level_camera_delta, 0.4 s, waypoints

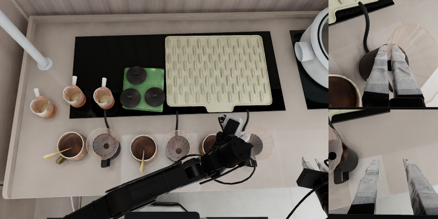R 407 661 62, 15 67 73, 98 0 -20, 34. L 256 721 146, 68 50 54, 73 -48 -48, 7. Camera 853, 1 95 30, 100 -1 0

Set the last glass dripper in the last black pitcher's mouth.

R500500500500500500501 L506519503499500501493
